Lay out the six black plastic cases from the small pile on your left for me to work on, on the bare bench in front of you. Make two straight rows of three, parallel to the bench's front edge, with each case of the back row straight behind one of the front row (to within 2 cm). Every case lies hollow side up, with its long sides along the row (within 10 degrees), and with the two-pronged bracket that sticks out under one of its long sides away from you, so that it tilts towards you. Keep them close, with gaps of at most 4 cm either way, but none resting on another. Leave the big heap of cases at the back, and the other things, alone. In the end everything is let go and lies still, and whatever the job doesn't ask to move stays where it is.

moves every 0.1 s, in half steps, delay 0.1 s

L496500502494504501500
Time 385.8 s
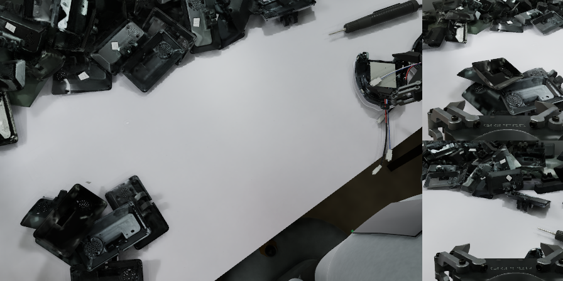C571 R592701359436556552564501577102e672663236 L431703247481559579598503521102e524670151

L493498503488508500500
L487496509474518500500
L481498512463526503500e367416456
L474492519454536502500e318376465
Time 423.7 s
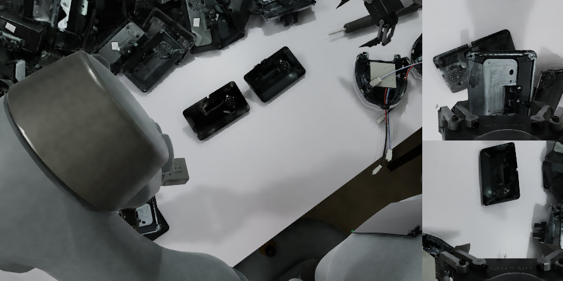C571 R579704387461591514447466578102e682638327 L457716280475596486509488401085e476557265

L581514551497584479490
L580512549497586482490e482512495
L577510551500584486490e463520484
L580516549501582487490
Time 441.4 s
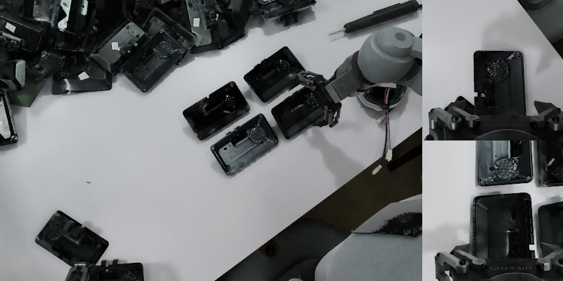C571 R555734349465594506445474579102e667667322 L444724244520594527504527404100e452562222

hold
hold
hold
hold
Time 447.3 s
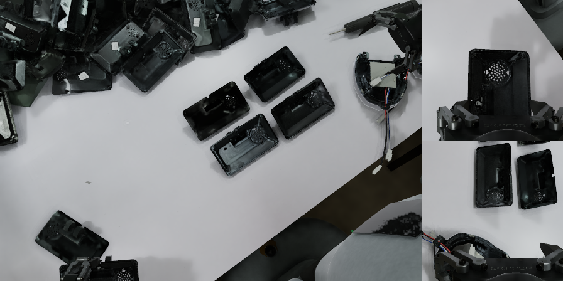C571 R591704369465594506445474579102e691634315 L446718248523593529506528404087e454559217

R504504500
R503504499
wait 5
L505502515500498500490
L508502529500494500490
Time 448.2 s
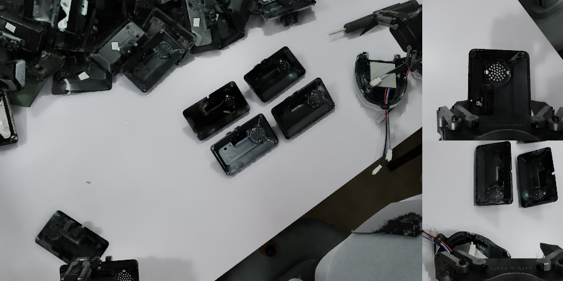C571 R591704369466594506445474579102e691632315 L446718248523593529507528404087e454559218

L522506566500488500490
L534512592500482500490
L548514623500480500490e491516532
L551514632498476499490e486524534
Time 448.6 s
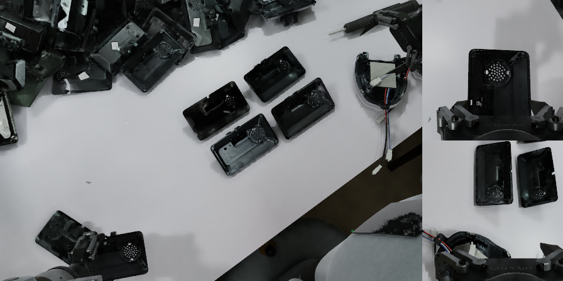C571 R591704369466594506445474579102e691632315 L450720263518593531518528406087e454559224

L555512644501476498490
L552514642501476498490
L550514641501476498490
L547514643500476500490e487548565
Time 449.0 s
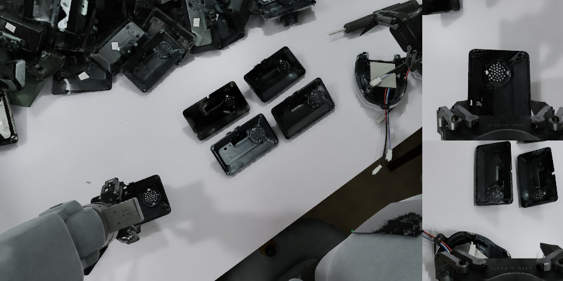C571 R591704369466594506445474579102e691632315 L461723295512593534539527412087e452566236

L544518637502478501490e488556564
L541522633503478499490
L528532601503482499490
L518538576503488502490
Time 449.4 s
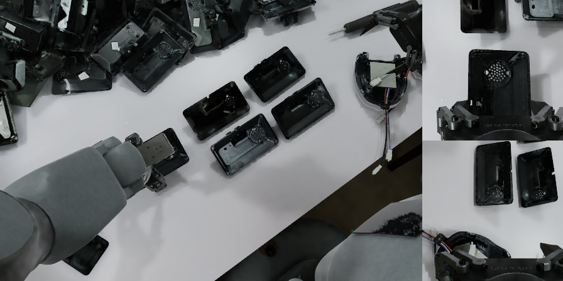C571 R591704369466594506445474579102e691632315 L469727320507593536552528419087e451575249

L505542534502494501490
L502540515e490542515
L495530504e490532505
L497520505
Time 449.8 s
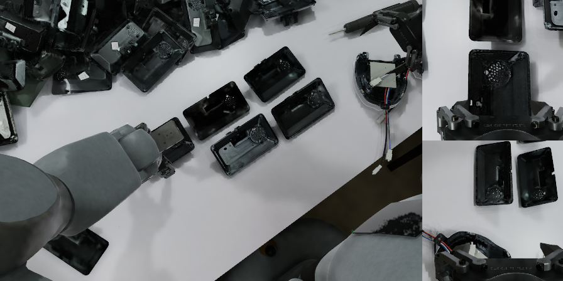C571 R591704369466594506445474579102e691632315 L470734323506593536554528420087e451582255

L497506505500498500515
L496504502499498502515
L498502503500500500512
L499500502500500500505
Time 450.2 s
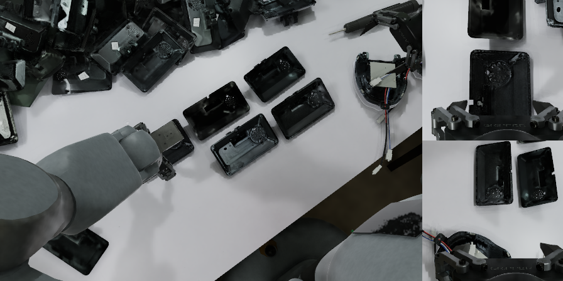C571 R591704369466594506445474579102e691632315 L470735324505593536555528421098e450584256

L497502501
hold
hold
hold
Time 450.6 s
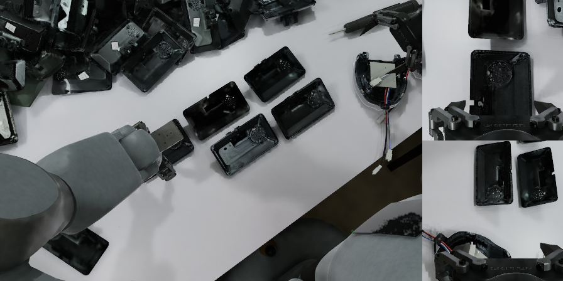C571 R591704369466594506445474579102e691632315 L470735324505593536555528421100e450583255

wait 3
L499492497
L499484494
L499462487
L498446480
L492442471
L486446463499498497500
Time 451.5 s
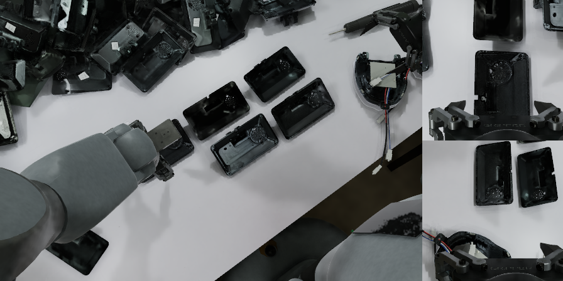C571 R591704369466594506445474579102e691632315 L469728321505593536555528421100e450578250

L464462444496490495500e482476420
L447474433495486492500e477488410
L426486415494482491469
L413488409493480489469
